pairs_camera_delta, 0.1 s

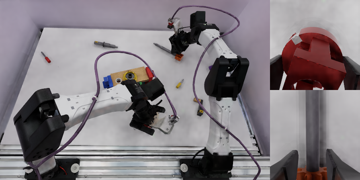R 218 -229 857, -49 -5 87, 63 -72 30, 30. L 44 140 653, 37 64 67, -50 75 -43, 62. Camera 704, 3 -46 -89

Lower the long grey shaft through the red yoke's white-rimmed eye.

R: position x=+3 y=-1 z=-1 rotation rx=+0.1 ry=+0.0 rz=+0.1 grip=-1 | L: position x=+3 y=-5 z=-7 rotation rx=+0.7 ry=+1.3 rz=-0.6 grip=-41
